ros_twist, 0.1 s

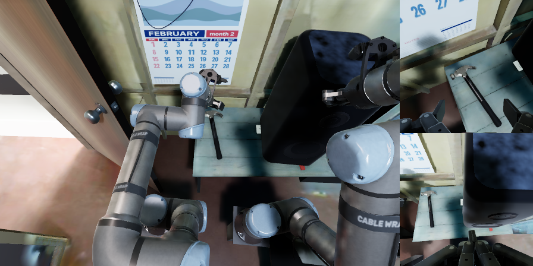R 260 -302 604, 44 2 -90, 3 -100 0, 0. L 434 29 322, 45 -16 -88, -35 -94 0, 88. Camera -128 31 1078, 48 3 -88, 8 -100 2

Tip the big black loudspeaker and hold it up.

right_twist: {linear: {x: 0.000, y: 0.000, z: 0.000}, angular: {x: 0.00, y: 0.00, z: 0.00}}
right_gripper: {position: 0.000}
left_twist: {linear: {x: -0.057, y: -0.245, z: -0.220}, angular: {x: 0.00, y: 0.00, z: -0.65}}
left_gripper: {position: 0.088}
